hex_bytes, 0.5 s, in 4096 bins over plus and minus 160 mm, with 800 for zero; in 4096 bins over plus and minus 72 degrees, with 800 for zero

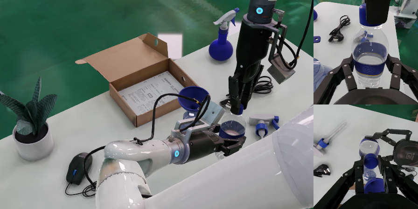R 207 822 794, -8 98 -19, -69 -20 -69, 30. L 201 914 783, 67 46 59, 69 -8 -72, 64. Camera 1050, 0 72 70, 100 0 0

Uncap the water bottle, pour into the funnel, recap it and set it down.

80280C8047FD7FCD8AFFF8017FF7FF800800800BE9
